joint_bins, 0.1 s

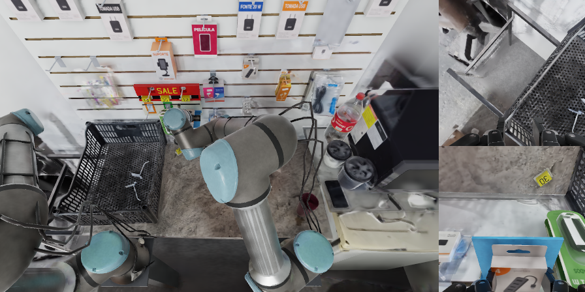R joints 123 -58 103 -171 -111 -335, 596 122 309, 65 0 -76, -1 100 -1, 56. L joints 127 -98 115 -112 -90 -183, 271 678 421, 7 6 -100, 64 -77 0, 37. Camera -128 -32 1162, 55 0 -83, 0 -100 0

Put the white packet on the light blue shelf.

128 129 128 127 128 128 45 128 128 128 128 128 128 106
